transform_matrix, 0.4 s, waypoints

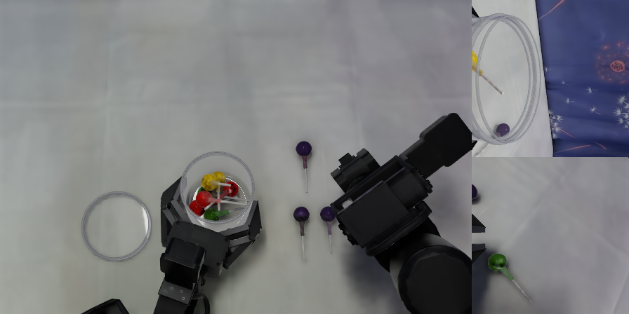R 363 -172 63, 40 -8 -91, -76 -59 -28, 12. L 358 18 51, 91 -37 -18, -37 -93 0, 99. Camera 157 8 862, 29 -1 -96, -5 -100 0
right matrix: 0.513 -0.758 0.403 0.363 -0.804 -0.588 -0.083 -0.172 0.300 -0.281 -0.911 0.063; gripper: 0.012
left matrix: 0.162 -0.374 0.913 0.358 -0.068 -0.927 -0.368 0.018 0.984 -0.003 -0.175 0.051; gripper: 0.099

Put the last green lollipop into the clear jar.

right matrix: 0.208 -0.952 0.226 0.361 -0.978 -0.211 0.012 -0.194 0.036 -0.223 -0.974 0.062; gripper: 0.013
left matrix: 0.161 -0.373 0.914 0.358 -0.068 -0.928 -0.367 0.018 0.985 -0.003 -0.175 0.051; gripper: 0.079
